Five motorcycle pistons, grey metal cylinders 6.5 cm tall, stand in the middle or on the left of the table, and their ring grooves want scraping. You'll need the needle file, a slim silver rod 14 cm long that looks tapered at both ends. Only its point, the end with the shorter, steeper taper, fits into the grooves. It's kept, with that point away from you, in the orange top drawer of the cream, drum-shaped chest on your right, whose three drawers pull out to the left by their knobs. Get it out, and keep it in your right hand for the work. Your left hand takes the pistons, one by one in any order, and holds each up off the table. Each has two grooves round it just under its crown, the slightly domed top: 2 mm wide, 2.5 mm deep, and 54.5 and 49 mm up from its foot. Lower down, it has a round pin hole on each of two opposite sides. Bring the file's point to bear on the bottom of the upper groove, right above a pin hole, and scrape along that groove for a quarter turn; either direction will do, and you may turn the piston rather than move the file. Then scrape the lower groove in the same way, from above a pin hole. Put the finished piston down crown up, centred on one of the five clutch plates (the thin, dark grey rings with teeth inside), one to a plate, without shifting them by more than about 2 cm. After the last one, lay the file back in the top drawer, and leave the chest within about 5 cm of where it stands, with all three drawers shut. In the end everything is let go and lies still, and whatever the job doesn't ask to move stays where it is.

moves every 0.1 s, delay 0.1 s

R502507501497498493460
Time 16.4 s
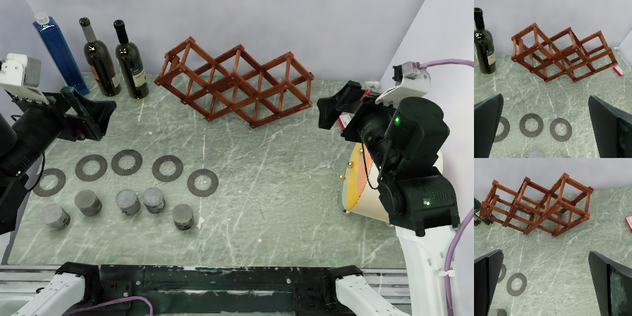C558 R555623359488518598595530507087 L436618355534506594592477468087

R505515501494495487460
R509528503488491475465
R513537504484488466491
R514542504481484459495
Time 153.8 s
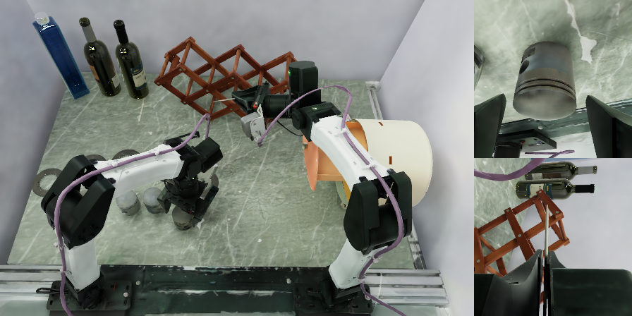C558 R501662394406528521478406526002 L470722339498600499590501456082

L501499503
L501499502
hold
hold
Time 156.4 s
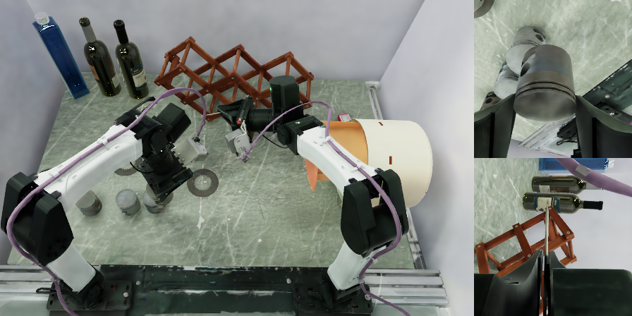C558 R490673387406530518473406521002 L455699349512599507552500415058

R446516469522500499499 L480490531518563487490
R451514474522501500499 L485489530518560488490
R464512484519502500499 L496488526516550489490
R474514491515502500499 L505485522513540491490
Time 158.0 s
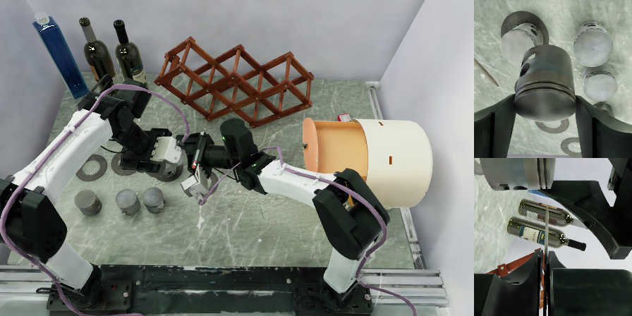C558 R466683373407528522470405495002 L449692364534594508478516404058

L504499502
L502499502
L501499502
L500499503
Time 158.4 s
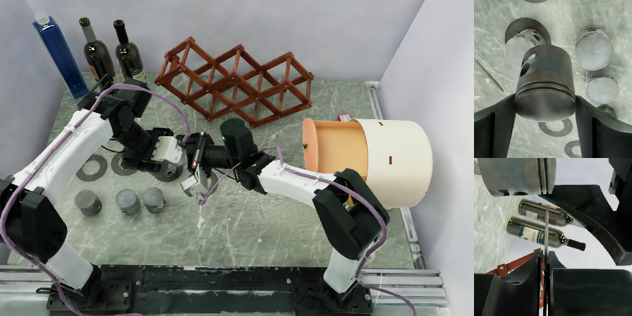C558 R466683373407528522470405494002 L450692364536593508476517404058

L500499502
L500499502
L500500502
hold
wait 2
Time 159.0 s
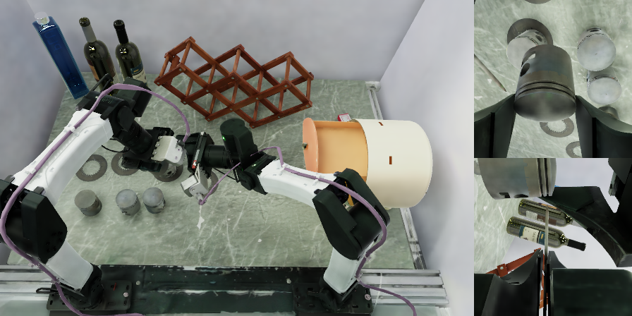C558 R466683373407528522470405494002 L451691365536593508476518405058

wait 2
L499501500
L498501501499499500490
L498501502
L498501503
L498501503
L498501502499498500490
L498501501
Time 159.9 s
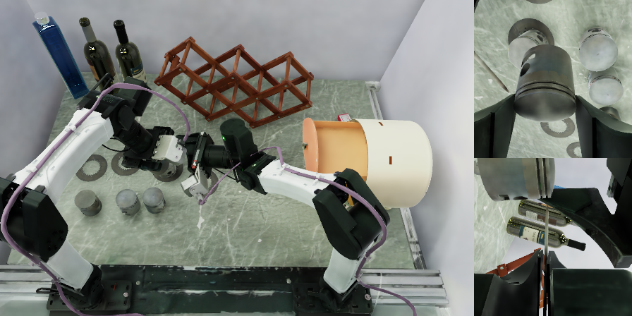C558 R466683373407528522470405494002 L451692366536593508476518405058

hold
L498501501
hold
hold
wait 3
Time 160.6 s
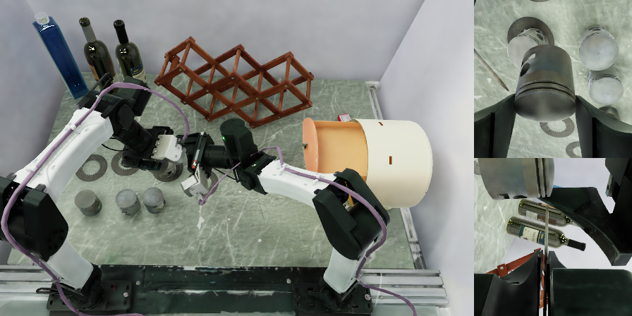C558 R466683373407528522470405494002 L450692366536593508477517404058

hold
L501499502503506501490
L502498504505513501490
L502498506507519502490
L503498507509523502490
L503498506509524503490
L503498505509524503490
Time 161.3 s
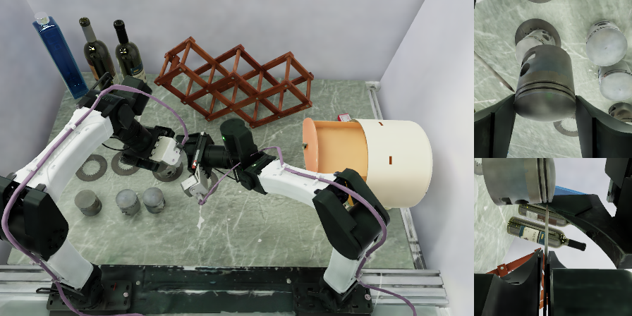C558 R466683373407528522470405495002 L451691367536593509464522409058

L503499504508521502490
L503499503506518502490
L503498503505514501490
L504498502505512501490
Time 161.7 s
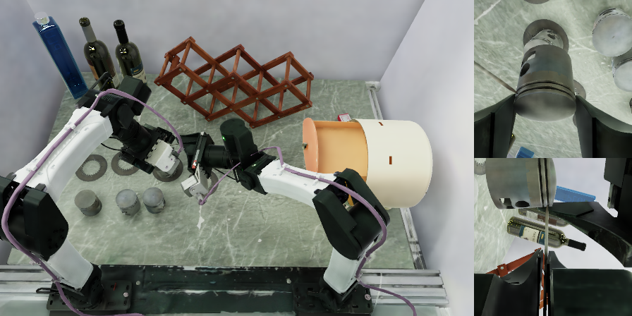C558 R466683373407528522470405495002 L451691369536593508450526418058

L503499501503507500490
L503499500501502500490
L503499500
L503499500
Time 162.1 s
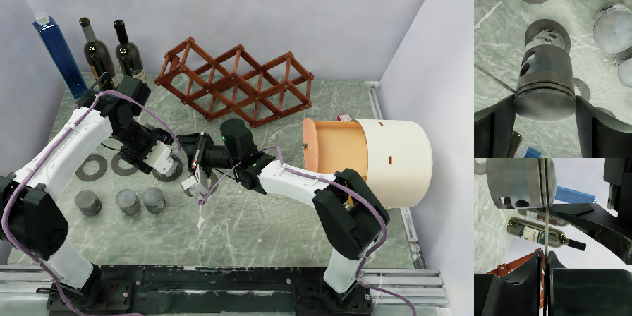C558 R466683373407528522470405495002 L450691369535593508446527420058

L503499500
L502499500
L503499500
L502499500
L502499501
L502499501
L502499501
L502499501
L502499500
L502499500
L502499501
L502500501
L502500501
L502501501
L502502501
L502501501
L502501500
L502501500
L502501501
L501501501
L501501501
L501501500
L501501500
L501501500
L501501500
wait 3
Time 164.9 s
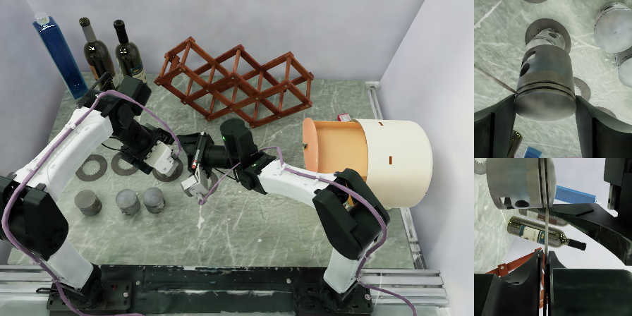C558 R466683373407528522470405495002 L451691369535593509446528420058

L499502498
L499501498
L499501497
L499501497
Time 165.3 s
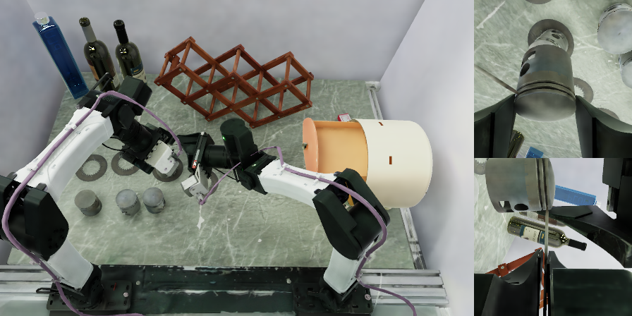C558 R467683373407529522470405495002 L451692370536593509446528420058

L499498498498498500490
L499496498497496500490
L499496499495489499490
L499496499492482498490
L499497500488472497490
L500499502486465497490
L499499503484460497490
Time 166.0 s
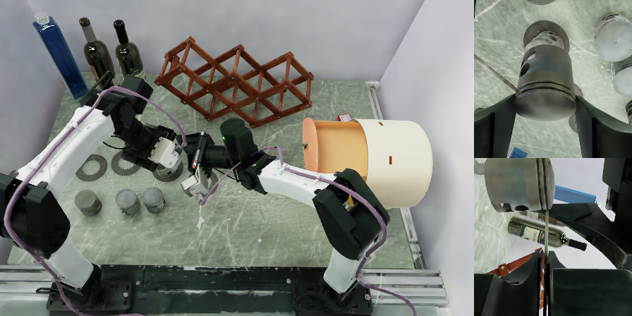C558 R467683373407529522470405495002 L451692369536593509459524412058

L499498502483457496490
R499498499 L498496502482456496490
R499498499 L497494502482455496490
R498498498 L496494503482454496490
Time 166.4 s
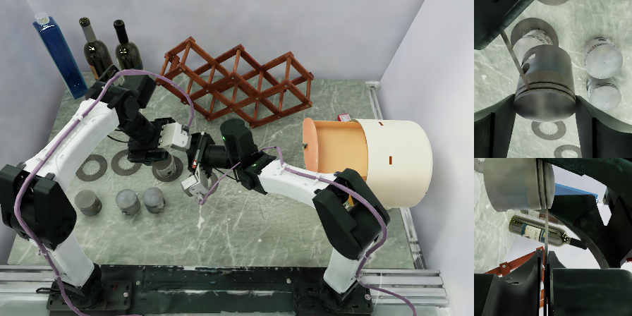C558 R467684373407529523469405495002 L452692370536593508495510401058

R498498498 L496495504483453496490
R499498498 L497497505483452496490
R499499498 L497499505483451496490
L497499506482451496490
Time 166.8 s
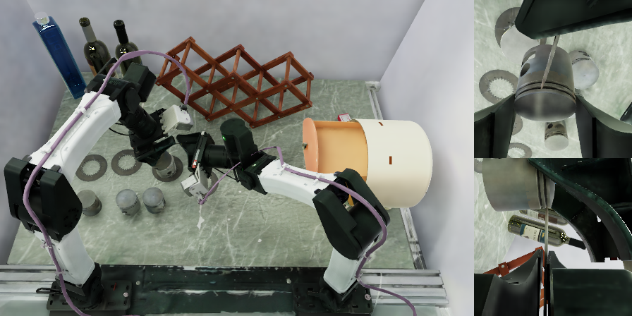C558 R467683373407529523470405495002 L452691370536593507534494406058

R499499498 L497499505482450495490
R499499499 L496497506482450495490
R499498499 L495495505482449495490
L496495505483454496490
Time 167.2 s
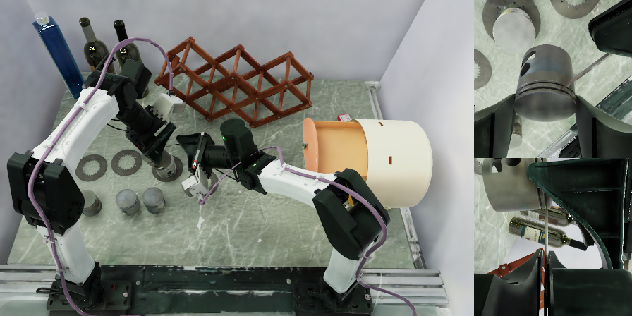C558 R467683373407529522470405495002 L451692371536593508569478431058

L497496504485459497490
L498497503488468498490
R501500502 L499498502490476498490
L499498503493483499490
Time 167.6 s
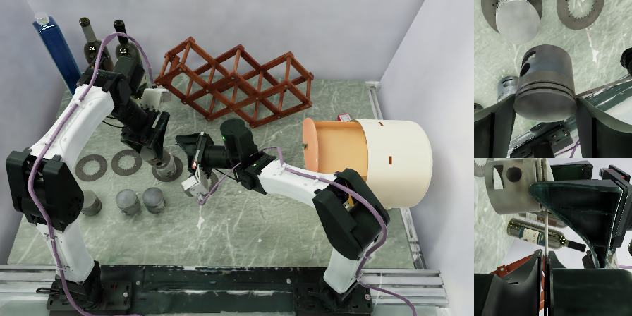C558 R466683373406528521470405495002 L451691371536593509587470461058

L498499503495488499490
L498499503497492500490
L498498503498494500490
L498498503498494500490
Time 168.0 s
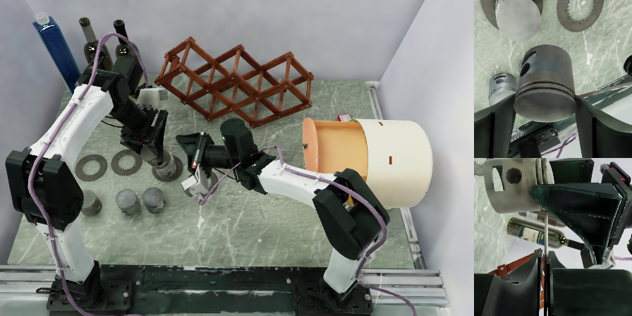C558 R466683373406528522470405495002 L451691371536593509590468469058

L498499503498495500490
L498498503498496500490
L499498503
L499498502
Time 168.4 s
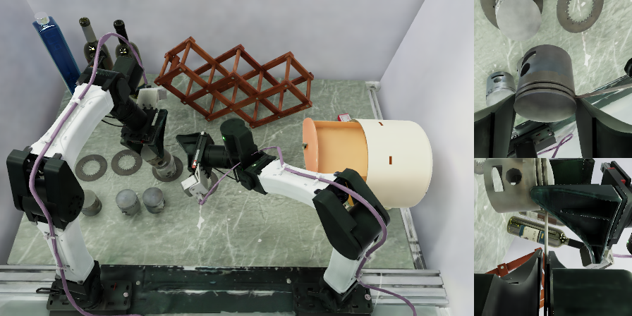C558 R466683373407528522470405495002 L451692372536593508591468473058

L499498501
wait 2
L495501499
L491503498
L487505497
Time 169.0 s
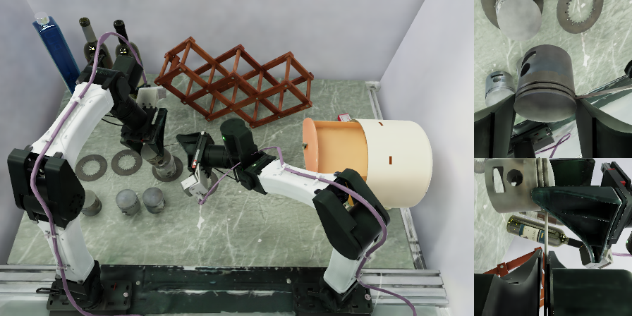C558 R467683373407528523470405495002 L451691372536593508591467474058

L483507495
L483507495504506503490
L483506495507512504490
R500498501 L488502494515529506490
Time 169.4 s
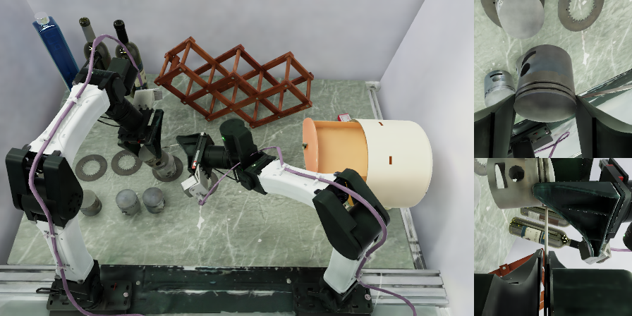C558 R466684373407529522469405496002 L449693372538592506590464475058

R500497501 L492499491520543507490
R501497503 L494497488525557509490
R503497506502503500499 L496495484527566511490
R503498507502503500499 L496495482529571512490
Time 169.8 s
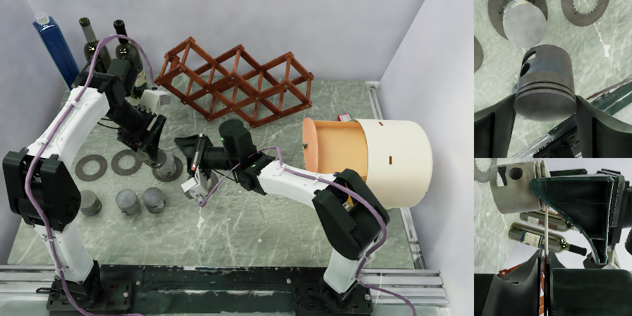C558 R465684371406529519470405495002 L448693372539592509576474440058

R504498508502504500499 L496496481529574512490
R504498507502504500499 L493498484529572512490
R503499506501503500499 L492498488528569512490
R502500504 L492499492523555511490
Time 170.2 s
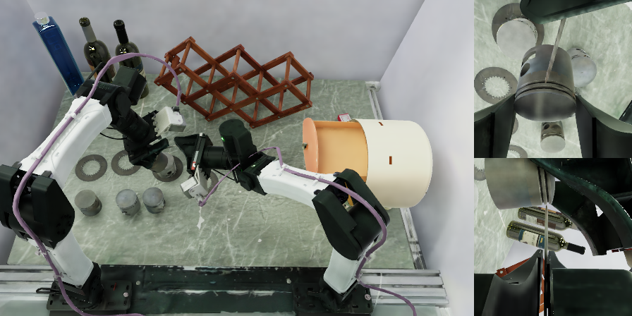C558 R466683372406528520470405494002 L449691368540591508524499403058

R502501502 L493500493518543509490
L495500496512528508490
L497501497507518507490
L498500497504511506490
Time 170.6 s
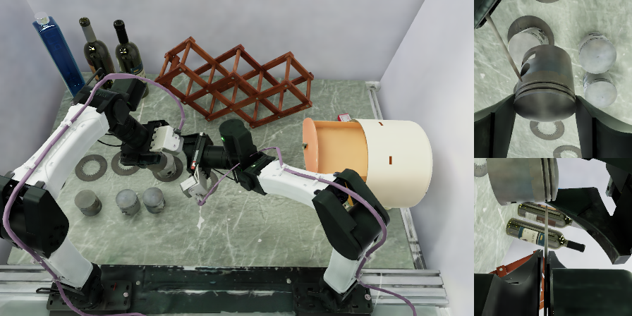C558 R466683372406528522470405494002 L449691367540591508487515402058

L498500497503508506490
L496500497502505505490
L495500497502504505490
L494500497502504505490
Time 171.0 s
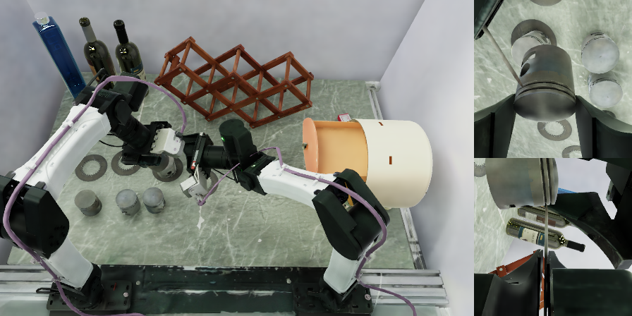C558 R466683372406528522470405494002 L450690367540591508482517403058

L494501497502504505490
L494501497502504505490
L495501497501503505490
L496500496500502504490
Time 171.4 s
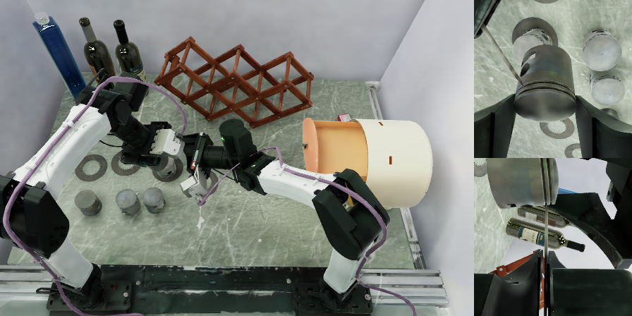C558 R466683372406528522470405494002 L450690368538592509480518404058

L497500495
L497500496
L498499497
L499499498
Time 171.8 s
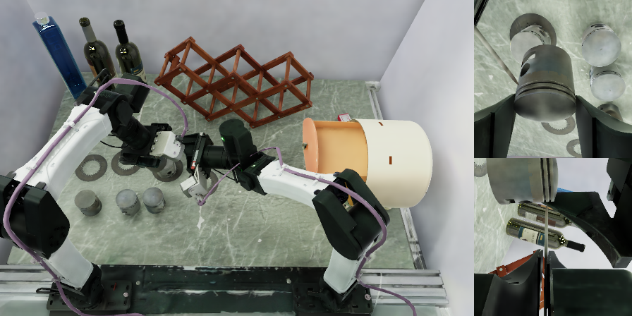C558 R466683372406528522470405494002 L449691367535593508477517404058

hold
hold
hold
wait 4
L500500499
